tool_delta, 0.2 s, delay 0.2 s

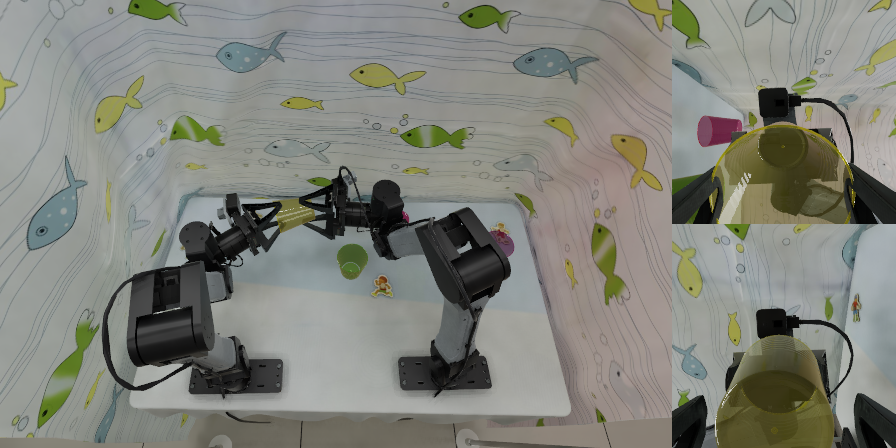R -55 702 434, -100 1 7, 1 100 -1, 89. L -120 701 420, 81 0 59, 0 -100 0, 75. Camera 891, 1 87 50, 100 -2 0

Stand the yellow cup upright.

R532477428486541470501 L510522483509500533495
